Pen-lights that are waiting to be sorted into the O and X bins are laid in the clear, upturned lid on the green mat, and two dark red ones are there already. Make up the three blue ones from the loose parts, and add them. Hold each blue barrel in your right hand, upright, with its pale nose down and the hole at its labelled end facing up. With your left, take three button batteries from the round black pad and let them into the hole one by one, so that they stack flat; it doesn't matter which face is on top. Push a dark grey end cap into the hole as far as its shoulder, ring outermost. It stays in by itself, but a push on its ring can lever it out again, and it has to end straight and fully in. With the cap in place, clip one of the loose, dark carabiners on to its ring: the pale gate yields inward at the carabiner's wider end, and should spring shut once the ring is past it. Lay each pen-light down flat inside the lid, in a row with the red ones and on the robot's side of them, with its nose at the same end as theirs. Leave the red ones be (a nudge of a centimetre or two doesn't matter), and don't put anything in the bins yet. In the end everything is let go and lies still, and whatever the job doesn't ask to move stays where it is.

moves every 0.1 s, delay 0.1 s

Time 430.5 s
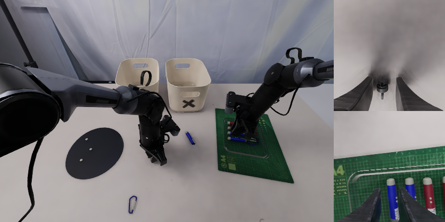C543 R561612342474597503521503598020 L487626324497600498550499414027

R481497501506471491507 L498475487500507500515
R479498500505474490505 L493475473499512500515
R487498501504482493500 L493482475499511500507
R488498502504483493506 L492489469499514501515
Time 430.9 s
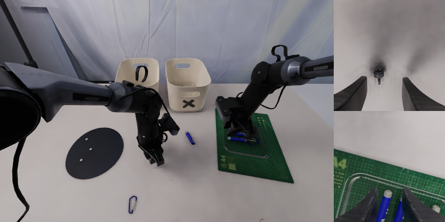C543 R555612342481598502487496599026 L486621321498600498544499410041

R487498503505482493506 L491492464499516500514
R489498504505484493500 L492492468500514500507
R486499503505482493505 L493492469501515499500
R484498504505480492505 L492492467501517498500
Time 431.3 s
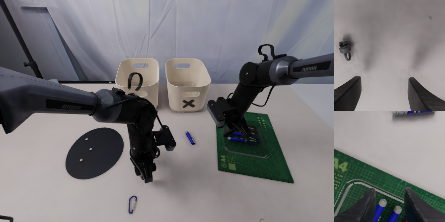C543 R550612342487599503470494595033 L482620310495600496530497405055

R488499504504484493500 L494493473501515498500
R486499504505482492505 L494493471501516498500
R483499504505480492505 L493493467502517498500
R488498504505484494500 L496494475501514498500
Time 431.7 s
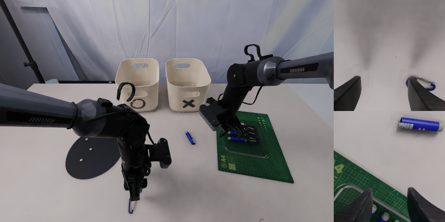C543 R545611342494600505452493588039 L478619300495600496513497401056

R486498505505483493500 L495494474501515497500
R483498505506480492500 L494494471502517497500
R479498506507477490500 L496494477502513497500
R477498505507475490500 L500495488501507498500
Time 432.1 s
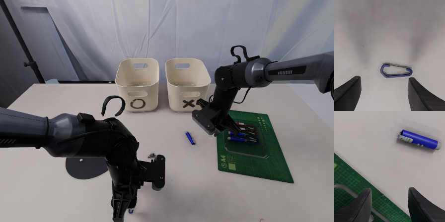C543 R540611343500600509436493576040 L475619291496600498496498400056

R476498506507475490500 L503495497501503498500
R476498506507475490500 L504495499
R478498506507477490500 L503495499
R481498506507480491500 L503495499
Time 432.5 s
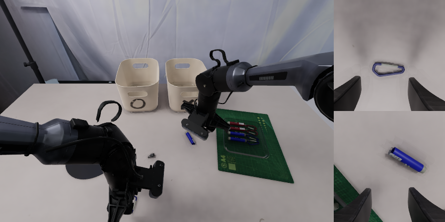C543 R531611343506598517417496556040 L475618289497600498492498400056

R484497506506483493500 L502496499
R491497505504488495500 L501497499
R492497505504490496500
R493498504504491496500
